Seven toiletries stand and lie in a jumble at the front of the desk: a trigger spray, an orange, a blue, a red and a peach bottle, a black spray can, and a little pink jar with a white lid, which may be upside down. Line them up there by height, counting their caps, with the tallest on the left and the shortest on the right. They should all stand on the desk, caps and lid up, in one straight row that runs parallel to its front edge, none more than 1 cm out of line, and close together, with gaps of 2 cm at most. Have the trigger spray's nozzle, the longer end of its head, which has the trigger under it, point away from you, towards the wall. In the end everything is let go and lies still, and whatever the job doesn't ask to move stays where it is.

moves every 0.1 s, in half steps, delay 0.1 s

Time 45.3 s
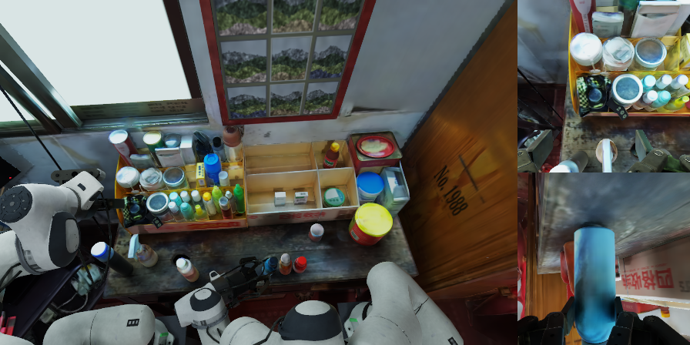C556 R512773328581528552448491585044e530669252 L385700353498589545600499507088e411651205

R498480516497490481490
R494484513498492486490
R494488511499492490490
R494494511499494490490
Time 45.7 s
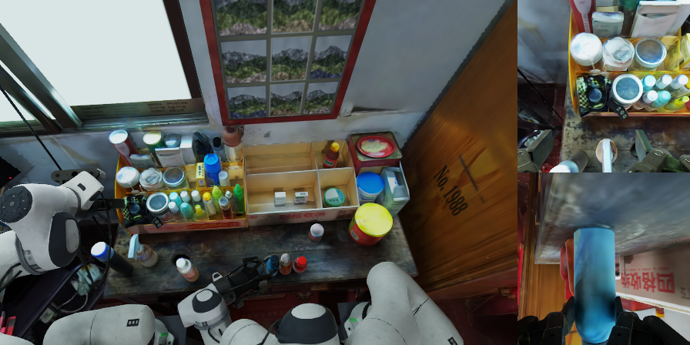C556 R513774329582524553446498584044e529672252 L385700353498589545600499507088e411651205

R494494511499494492490
R494494511499494492490
R492494511499494494490
R492494511499494494490
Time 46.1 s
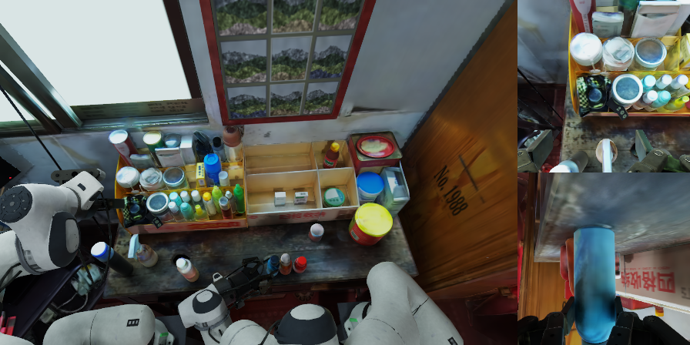C556 R514774329582522553446498584044e528672252 L385700353498589545600499507088e411651205

R492494511499494494490
R492494511497494493490
R492494511499494494490
R493494509
R495494507
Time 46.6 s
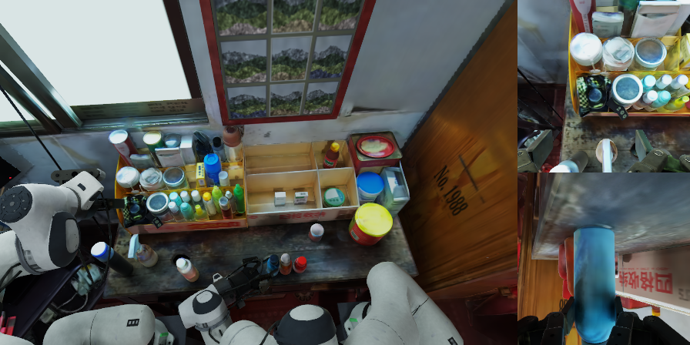C556 R513774330581521554445500583044e528673251 L385700353498589545600499507088e411651205

R495494505
R495494503
R496494501
R496494501
R498494500
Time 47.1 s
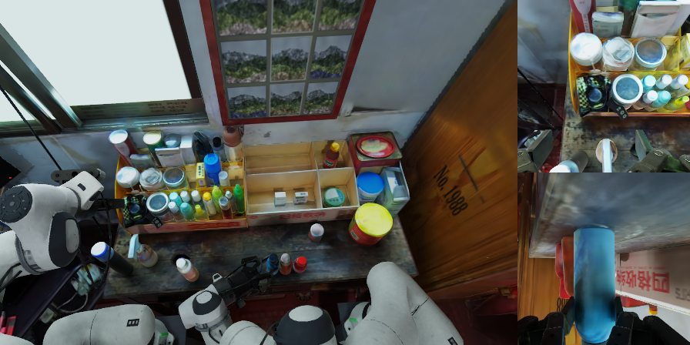C556 R513774330581520555444501583044e528674251 L385700353498589545600499507088e411651205

R500494500
R502494500
R502494500
R502494500
R502494500
R502496498
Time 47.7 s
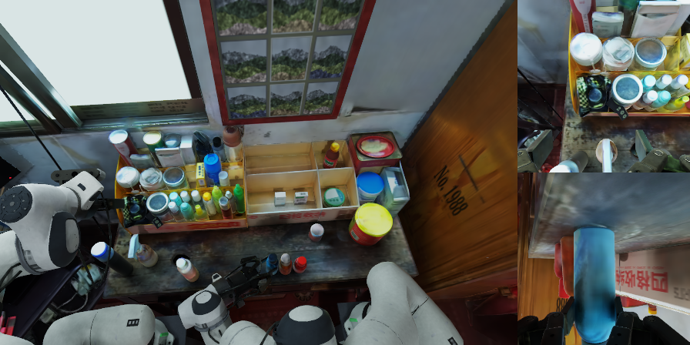C556 R512774331581520555444500583044e528674251 L385700353498589545600499507088e411651205

R502496498
R502496498
R502496498
R502500498
R503504496
R503504496500500500529
R503504496500500500529
R503502496500500500529
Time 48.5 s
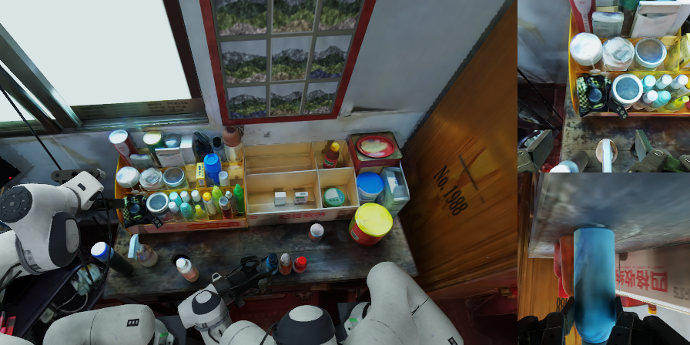C556 R512774331581520555444500583047e528674251 L385700353498589545600499507088e411651205

R503504496500500500523
R488500488500500500509
R473496478
R454484465498500502500
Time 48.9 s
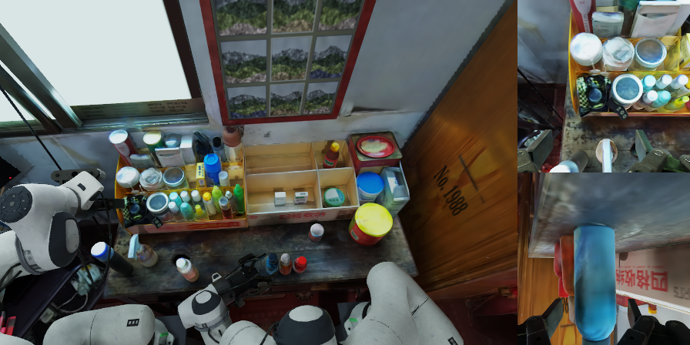C556 R512773330581520555444500583073e528674251 L385700353498589545600499507088e411651205

R439476457495500503500
R460448470488500512500
R486424488479500521500
R527424512472500528500
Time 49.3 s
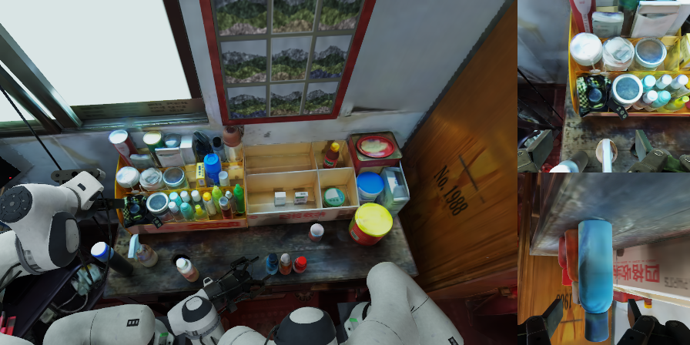C556 R504767326579523556442500581073e530670251 L385700353498589545600499507088e411651205

R561434529465500533500e598332536
R580456532465498533500e605336545
R596478534463496535500
R601496530463494535500
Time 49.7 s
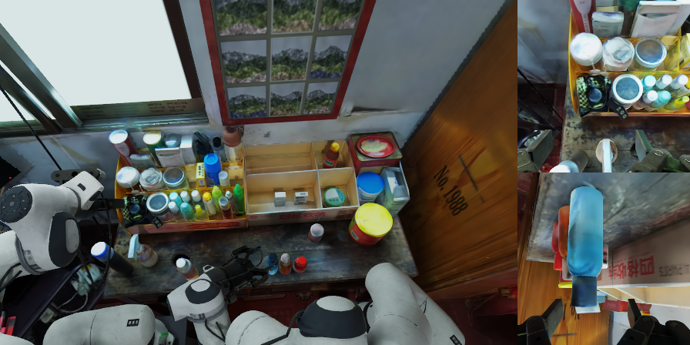C556 R510756334574540553441502581073e540653255 L385700353498589545600499507088e411651205

R586508518467494532500
R587514516465494533515
R582516518464494537515
R567516512469496534515
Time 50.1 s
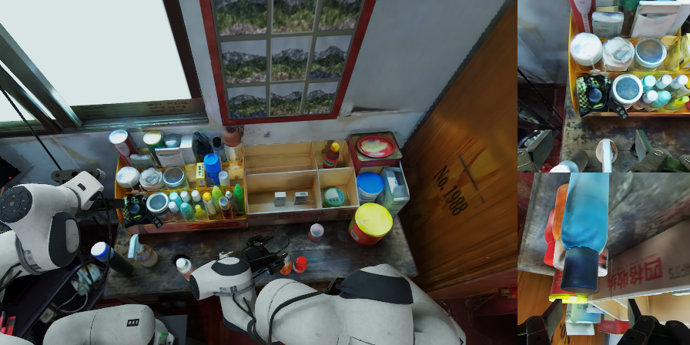C556 R522755342566555550437505578086e555637265 L385700353498589545600499507088e411651205

R570520508466496538500
R570524508464496541500
R555526500468498538500
R557532494464498543500
